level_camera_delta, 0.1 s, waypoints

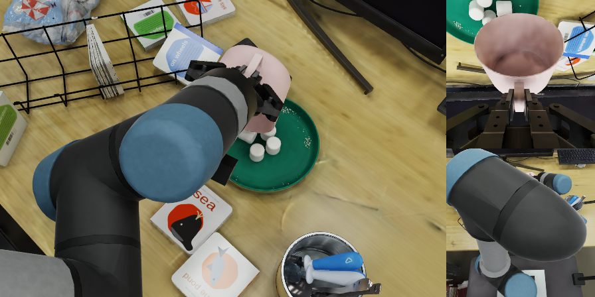R 32 514 372, 27 63 73, -89 -12 43, 12. Camera 704, 0 89 46, 100 0 0

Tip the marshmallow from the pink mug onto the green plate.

R489498506484505514488
